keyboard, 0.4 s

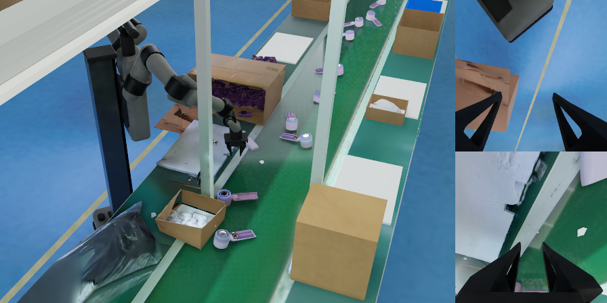R 36 1402 1936, 0 100 -1, 100 0 9, 39. L -527 1441 2543, 0 100 1, -98 0 19, 89. Base. Camera 1449, 0 58 81, 100 0 0

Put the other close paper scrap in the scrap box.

R> d2 r1 w1
